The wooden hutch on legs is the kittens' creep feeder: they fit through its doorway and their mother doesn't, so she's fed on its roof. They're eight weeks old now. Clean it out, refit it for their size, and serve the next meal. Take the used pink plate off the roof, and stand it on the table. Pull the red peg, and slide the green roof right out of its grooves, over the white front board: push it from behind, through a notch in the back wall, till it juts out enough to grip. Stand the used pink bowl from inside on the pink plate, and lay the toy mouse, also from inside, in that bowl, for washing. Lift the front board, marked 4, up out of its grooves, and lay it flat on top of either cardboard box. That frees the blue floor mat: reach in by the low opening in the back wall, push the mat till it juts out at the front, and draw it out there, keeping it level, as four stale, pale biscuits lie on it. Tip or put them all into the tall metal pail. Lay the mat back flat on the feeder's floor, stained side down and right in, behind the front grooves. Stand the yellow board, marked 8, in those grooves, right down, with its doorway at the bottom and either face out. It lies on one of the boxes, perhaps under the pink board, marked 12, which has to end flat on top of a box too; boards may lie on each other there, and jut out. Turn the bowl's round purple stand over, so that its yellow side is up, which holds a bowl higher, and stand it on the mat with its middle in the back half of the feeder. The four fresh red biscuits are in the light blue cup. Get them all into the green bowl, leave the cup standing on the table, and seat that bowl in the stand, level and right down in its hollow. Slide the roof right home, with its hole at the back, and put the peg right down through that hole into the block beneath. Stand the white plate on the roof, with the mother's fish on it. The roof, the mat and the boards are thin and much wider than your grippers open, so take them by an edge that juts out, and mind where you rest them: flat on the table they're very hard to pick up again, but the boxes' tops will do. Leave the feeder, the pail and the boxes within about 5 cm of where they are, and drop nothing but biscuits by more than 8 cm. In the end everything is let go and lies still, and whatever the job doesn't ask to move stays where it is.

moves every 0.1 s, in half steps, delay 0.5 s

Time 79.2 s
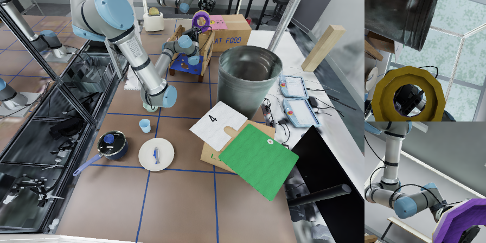C555 R521645566503477597586450486009 L538629586487499401522402498050

L500500496
hold
hold
hold
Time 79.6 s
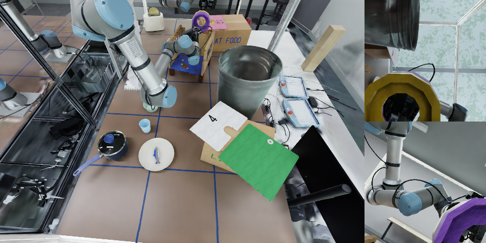C555 R521645566503477597586450486009 L538627580485501401502400499050

hold
L498498486
L497498476
L493500459
